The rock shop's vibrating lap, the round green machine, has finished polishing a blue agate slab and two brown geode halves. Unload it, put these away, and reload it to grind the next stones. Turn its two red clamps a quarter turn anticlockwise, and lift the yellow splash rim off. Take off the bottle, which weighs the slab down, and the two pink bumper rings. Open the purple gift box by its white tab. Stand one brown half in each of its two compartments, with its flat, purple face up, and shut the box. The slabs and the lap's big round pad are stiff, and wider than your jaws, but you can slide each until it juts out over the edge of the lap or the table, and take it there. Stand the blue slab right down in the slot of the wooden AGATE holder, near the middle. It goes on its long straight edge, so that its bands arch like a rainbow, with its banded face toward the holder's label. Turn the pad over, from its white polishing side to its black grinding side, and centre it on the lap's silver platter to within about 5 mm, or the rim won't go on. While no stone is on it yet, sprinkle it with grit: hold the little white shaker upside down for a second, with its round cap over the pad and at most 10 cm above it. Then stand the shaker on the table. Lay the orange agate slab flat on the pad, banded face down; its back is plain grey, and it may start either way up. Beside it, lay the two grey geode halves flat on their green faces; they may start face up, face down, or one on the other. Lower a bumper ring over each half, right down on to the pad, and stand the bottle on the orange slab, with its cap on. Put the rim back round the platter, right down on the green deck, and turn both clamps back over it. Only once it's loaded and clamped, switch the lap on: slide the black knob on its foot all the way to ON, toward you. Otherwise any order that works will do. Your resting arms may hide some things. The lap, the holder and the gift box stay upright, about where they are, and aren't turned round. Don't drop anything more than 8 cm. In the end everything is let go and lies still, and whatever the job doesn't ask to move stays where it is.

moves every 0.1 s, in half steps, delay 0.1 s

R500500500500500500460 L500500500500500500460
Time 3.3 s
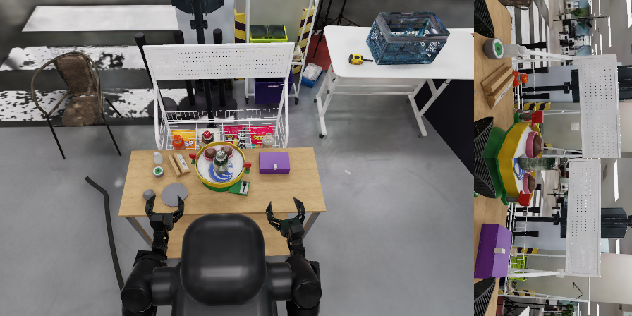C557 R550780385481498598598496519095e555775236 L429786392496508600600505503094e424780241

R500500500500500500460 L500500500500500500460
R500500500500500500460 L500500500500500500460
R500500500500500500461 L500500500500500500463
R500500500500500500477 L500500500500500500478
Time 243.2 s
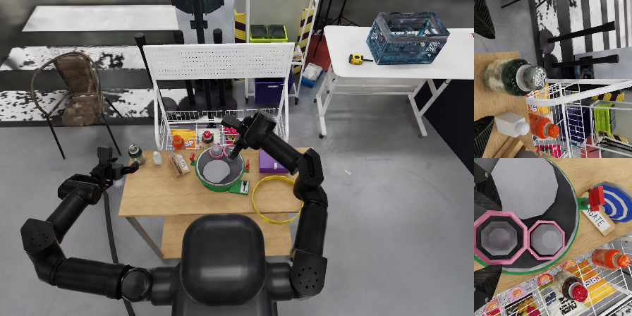C557 R496783439459590513532500595067e561716361 L378790435514558580598500482093e365721305

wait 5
R502516500 L501508512502498498500
R502532498 L505518524
R504528498 L503518514
R502524498 L499512512
R502526500 L497510514
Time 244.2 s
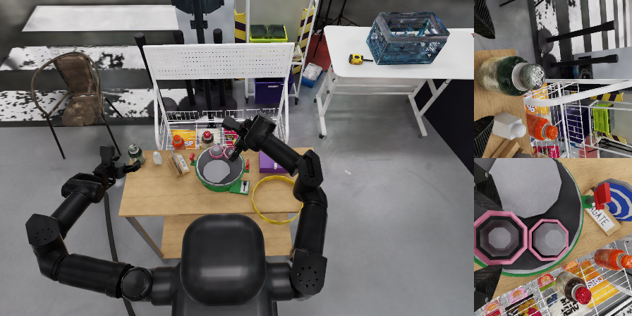C557 R496787439459590513532500595067e561718361 L379792439514557581598500483093e366721308

R502530498 L503512514
R504518500 L500508506
R504514500 L500506502
R504516500 L498504504
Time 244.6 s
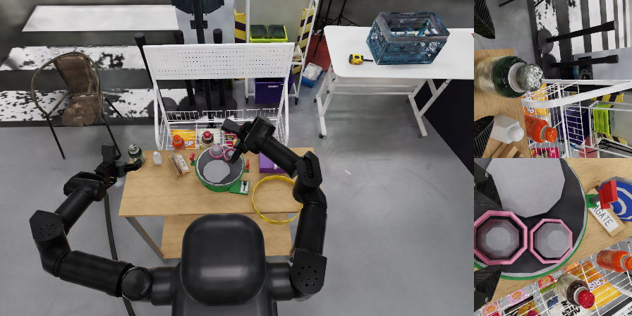C557 R496791439459590513531500595067e561720361 L379794441514557581599500483093e367721311

R504518500 L500504504
R504516500 L502504504
R504518502 L502504502
R504516500 L502504502
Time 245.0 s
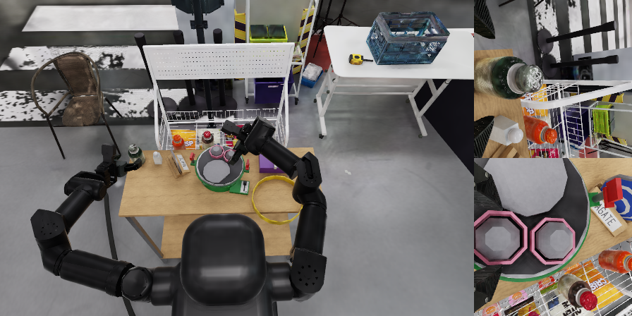C557 R496793439459590513531500595067e561721361 L379794442514557581599500483093e368721312

R504510500
hold
hold
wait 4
R502502500500500498514
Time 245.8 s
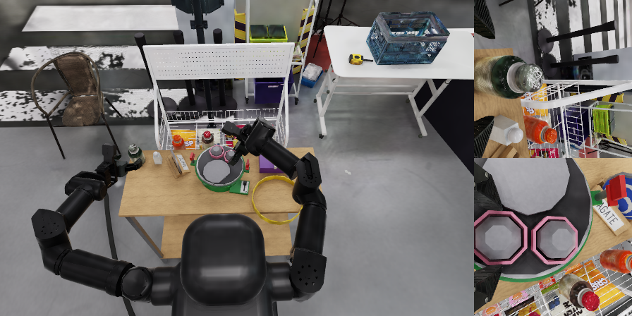C557 R496795439459590513531500595067e561722361 L379795442514557581599500483093e368722312

R502502500500500498513
R510474495500500500510
R518446493
R537440488502502500500
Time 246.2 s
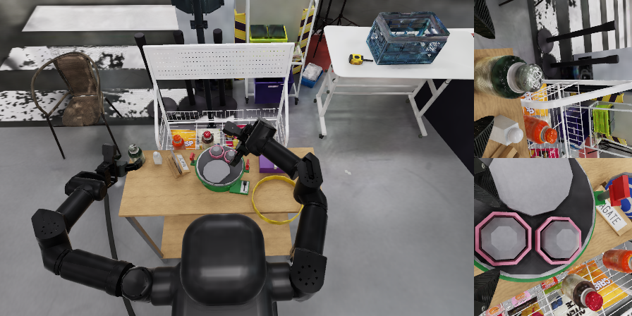C557 R498793439460591513532500595079e564721361 L379795442514557581599500483093e368722312

R547450481500506500500
R549460479500506498500
R549472477502508498500
R554484473500510498500
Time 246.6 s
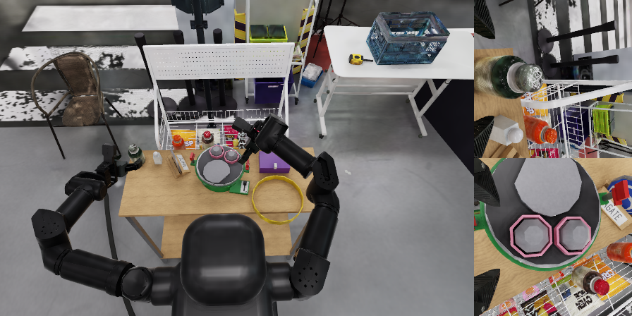C557 R509784435462591515537500593079e574716358 L379795442514557581599500483093e368722312

R562490471498512498500
R560492471500512500500
R562494471500512500500e554512473
R562496469498512498500
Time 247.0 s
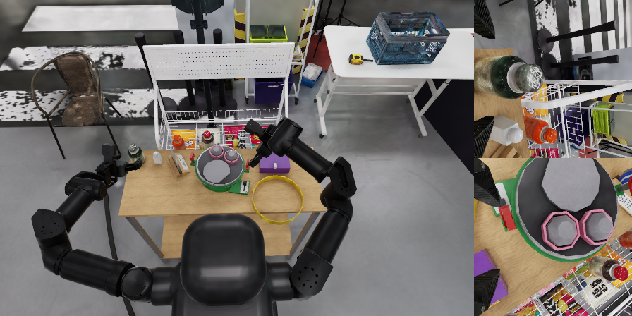C557 R523783430464592518546500589079e586716353 L379795442514557581599500483093e368722312

R558500471498512498500
R560502473500514498500
R562506471500514498500
R560510471500512500500
